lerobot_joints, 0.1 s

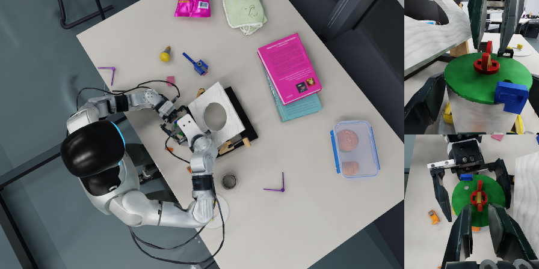R joints -73 -48 58 -10 46 40 44, 268 18 102, -3 69 -72, 100 5 1, 16. L joints -19 34 -25 14 -34 -18 -57, 270 26 60, 27 -96 0, -96 -27 -1, 82. Camera 157 -260 1229, 12 20 -97, 85 -53 0
{"right_j1.pos": -72.6, "right_j2.pos": -48.4, "right_j3.pos": 57.5, "right_j4.pos": -10.0, "right_j5.pos": 45.9, "right_j6.pos": 40.5, "right_j7.pos": 44.0, "right_grip.pos": 19, "left_j1.pos": -19.5, "left_j2.pos": 34.2, "left_j3.pos": -24.6, "left_j4.pos": 14.2, "left_j5.pos": -34.5, "left_j6.pos": -17.6, "left_j7.pos": -56.6, "left_grip.pos": 99}

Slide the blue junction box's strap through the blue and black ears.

{"right_j1.pos": -73.4, "right_j2.pos": -52.1, "right_j3.pos": 56.3, "right_j4.pos": -11.1, "right_j5.pos": 47.0, "right_j6.pos": 40.3, "right_j7.pos": 46.7, "right_grip.pos": 19, "left_j1.pos": -16.3, "left_j2.pos": 38.0, "left_j3.pos": -21.7, "left_j4.pos": 13.7, "left_j5.pos": -37.8, "left_j6.pos": -19.3, "left_j7.pos": -60.6, "left_grip.pos": 100}
